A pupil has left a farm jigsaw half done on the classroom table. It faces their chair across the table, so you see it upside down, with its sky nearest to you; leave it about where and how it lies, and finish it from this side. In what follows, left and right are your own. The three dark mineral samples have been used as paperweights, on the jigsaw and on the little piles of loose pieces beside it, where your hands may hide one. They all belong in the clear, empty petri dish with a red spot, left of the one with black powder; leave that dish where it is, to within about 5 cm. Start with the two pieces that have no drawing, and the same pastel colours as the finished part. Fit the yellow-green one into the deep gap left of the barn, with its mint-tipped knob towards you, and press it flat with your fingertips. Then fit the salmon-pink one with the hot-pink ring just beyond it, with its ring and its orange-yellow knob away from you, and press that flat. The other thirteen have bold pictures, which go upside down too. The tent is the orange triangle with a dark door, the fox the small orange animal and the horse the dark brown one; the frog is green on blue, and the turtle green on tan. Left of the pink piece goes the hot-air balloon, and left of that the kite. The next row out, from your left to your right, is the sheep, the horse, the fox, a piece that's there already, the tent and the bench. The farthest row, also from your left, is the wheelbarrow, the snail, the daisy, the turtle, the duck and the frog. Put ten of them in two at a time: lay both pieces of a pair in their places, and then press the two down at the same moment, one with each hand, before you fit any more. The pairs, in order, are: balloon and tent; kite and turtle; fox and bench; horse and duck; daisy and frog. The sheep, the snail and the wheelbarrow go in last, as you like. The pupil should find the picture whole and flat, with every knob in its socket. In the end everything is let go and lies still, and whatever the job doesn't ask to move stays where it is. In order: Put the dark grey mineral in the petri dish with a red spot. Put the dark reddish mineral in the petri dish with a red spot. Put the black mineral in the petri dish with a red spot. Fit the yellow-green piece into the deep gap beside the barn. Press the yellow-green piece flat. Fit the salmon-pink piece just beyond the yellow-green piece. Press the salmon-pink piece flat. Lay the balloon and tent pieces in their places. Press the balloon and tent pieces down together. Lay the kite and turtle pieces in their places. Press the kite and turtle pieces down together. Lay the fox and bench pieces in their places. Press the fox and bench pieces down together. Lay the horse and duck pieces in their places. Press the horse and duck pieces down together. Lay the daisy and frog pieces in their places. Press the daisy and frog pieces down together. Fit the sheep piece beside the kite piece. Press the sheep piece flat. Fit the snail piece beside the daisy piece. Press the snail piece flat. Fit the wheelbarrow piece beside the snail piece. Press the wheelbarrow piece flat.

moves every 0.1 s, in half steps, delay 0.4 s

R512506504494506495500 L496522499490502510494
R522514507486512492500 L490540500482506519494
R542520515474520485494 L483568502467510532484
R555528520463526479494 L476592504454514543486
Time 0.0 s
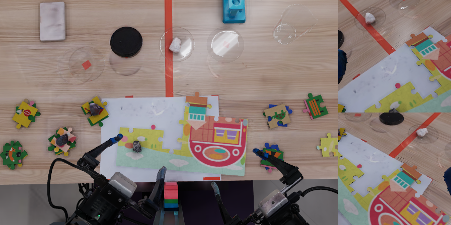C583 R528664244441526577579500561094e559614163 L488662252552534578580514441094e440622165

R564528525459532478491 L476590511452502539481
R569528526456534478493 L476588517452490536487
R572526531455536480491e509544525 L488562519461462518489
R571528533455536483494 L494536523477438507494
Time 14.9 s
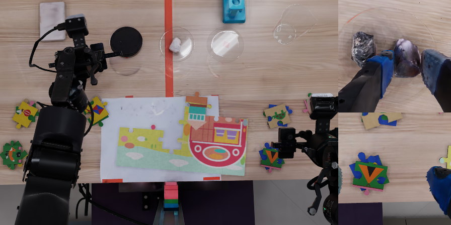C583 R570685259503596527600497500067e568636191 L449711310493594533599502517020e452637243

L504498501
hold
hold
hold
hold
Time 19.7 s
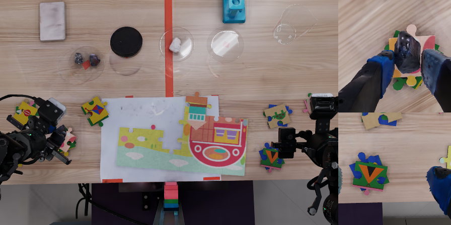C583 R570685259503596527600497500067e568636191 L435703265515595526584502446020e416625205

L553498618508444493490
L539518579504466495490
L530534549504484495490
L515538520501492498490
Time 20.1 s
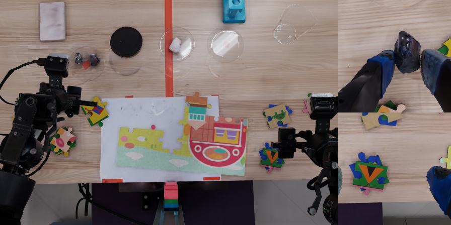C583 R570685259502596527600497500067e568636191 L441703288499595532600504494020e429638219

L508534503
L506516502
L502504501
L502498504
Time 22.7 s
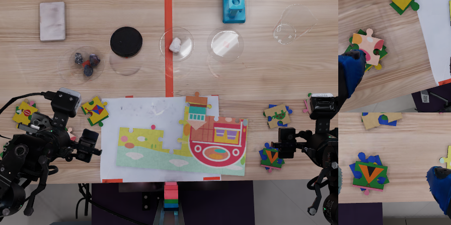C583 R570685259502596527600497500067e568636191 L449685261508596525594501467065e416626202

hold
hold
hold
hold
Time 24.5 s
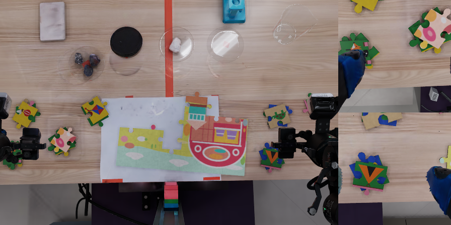C583 R570685259502596527600497500067e568636191 L419684260500597525600501496065e411613195

L500498503
L500498503
hold
hold
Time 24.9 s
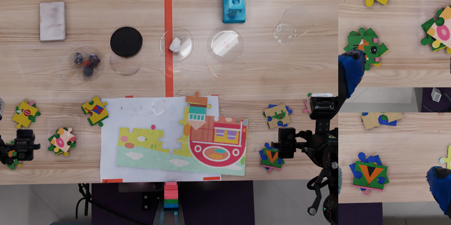C583 R570685259502596527600497500067e569636190 L416687259499597524600502499065e411613195

R520512490
R540522481500498500500
R576542461497496500500
R601556449496494502500
R611562442494496501493
R603560446496498502493
R579554461496500502495
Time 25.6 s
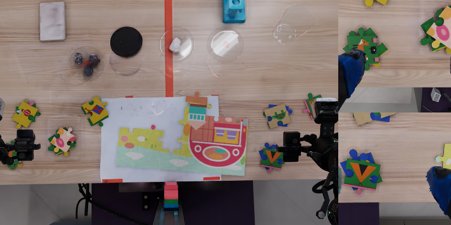C583 R574689256501596528600499502067e569635189 L416687259499597524600501499065e411613195

R559552473496500499500e527488524
R528534494e524490521
R508520499
R499508504
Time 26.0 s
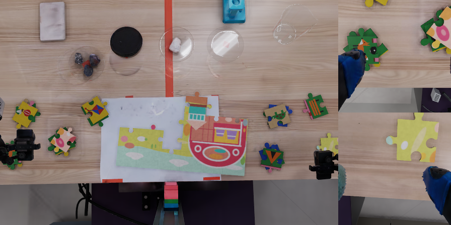C583 R594700247497597526600501507060e574630188 L416687259499597525600501499065e411614195

R501500506
hold
hold
hold
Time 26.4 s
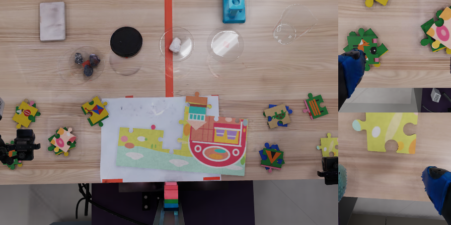C583 R599707245497597524600501507059e577629191 L416686259499597525600501500065e411614195

hold
R501508508
R504518514501502498500
R503526515
R502530517501504498500
R499524512
R498518506e507498513
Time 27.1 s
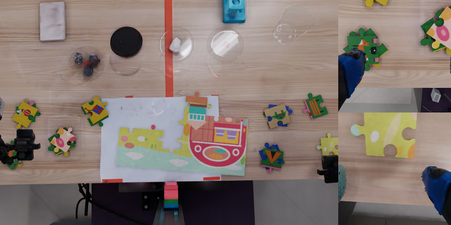C583 R599708246498597525600500507059e577630192 L416686259499597525600501500065e411614195

R500508503e509492507
hold
hold
hold
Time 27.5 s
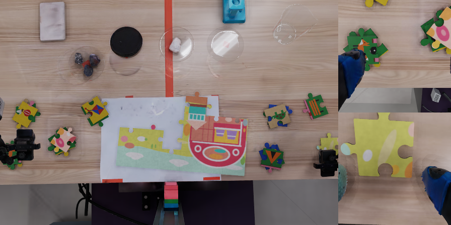C583 R600713248499597526600500505059e576632196 L416686259499597525600501500065e411614195

R497502500500500500495
R498502499500500500495
R500500500500500500492
R501500498500500500492
R501500498500500500492
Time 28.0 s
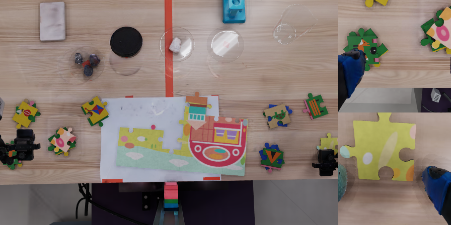C583 R600713249499597526600499505058e577632197 L416686259499597525600501500065e411614195

R501500498500500500492
R501500498500500500492
R501500498500500500492
R500500500500500500495
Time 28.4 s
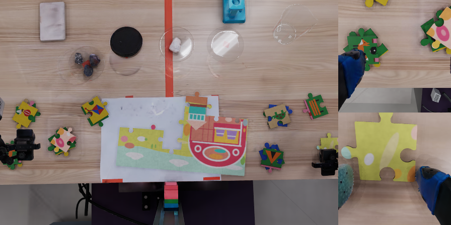C583 R599713249499597526600500505048e577632197 L416686259499597525600501500065e411614195

R500500500500500500495
R497480500500498500506
R493458499
R451452504501476498500
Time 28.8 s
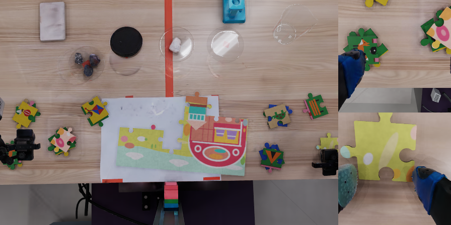C583 R599713249499597526600500505043e577631196 L416686259499597525600501500065e411614195

R409460505501456498500
R378478503500446503500
R366494499499442502500
R360500500499440502500
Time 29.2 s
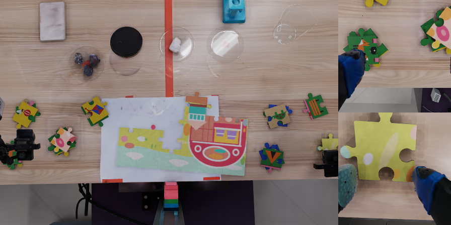C583 R598709248499597526600499508043e578630194 L416686259499597525600501500065e411614195

R360500500500440503500e500508516
R363496507500442503500e499516527
R364496508502440501500
R365494511503440502500
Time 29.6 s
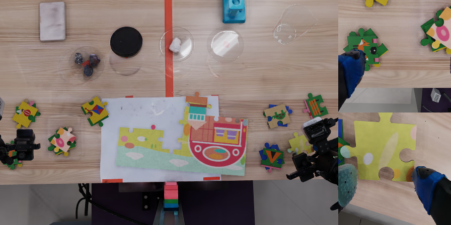C583 R576705249491597523590498544043e578628190 L416686259499597525600501500065e411614195

R360494507500442503500
R364494508502442501500
R365494511503440502500e460540568
R377498510502446504500e460534573
